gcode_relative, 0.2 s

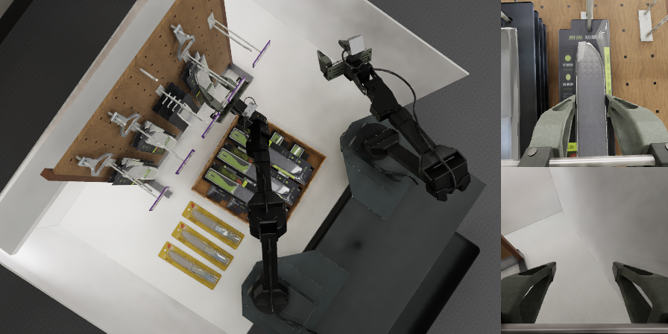R 288 -433 272, 75 -35 -56, -48 -87 -9, 68. L 521 -119 355, 87 -1 49, -1 -100 -1, 38. Camera 251 54 1436, 3 -4 -100, -82 -57 0

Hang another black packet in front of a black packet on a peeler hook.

T1 G91 G1 X0.0 Y0.0 Z0.0 A0.0 B0.0 C0.0 S68.6
T2 G91 G1 X0.0 Y0.0 Z0.0 A0.0 B0.2 C0.2 S54.4
